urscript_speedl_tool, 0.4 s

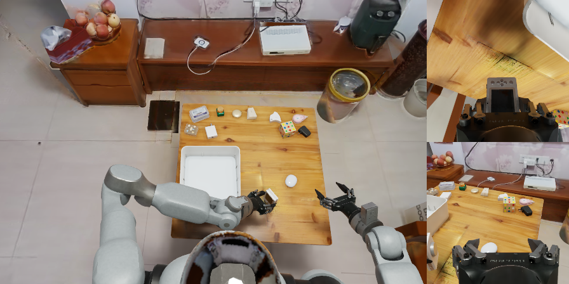R 437 1088 353, -26 57 78, 95 1 31, 86. L 243 1193 334, 65 67 35, -56 11 82, 55. Camera 1298, 1 90 44, 100 -1 0

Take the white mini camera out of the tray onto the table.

speedl(in_tool([0.000, 0.000, 0.000, 0.00, 0.00, 0.00]), a=5) # right
rq_move(37) # right
speedl(in_tool([0.037, -0.036, 0.064, 0.03, -0.09, 0.33]), a=5) # left
rq_move(181) # left
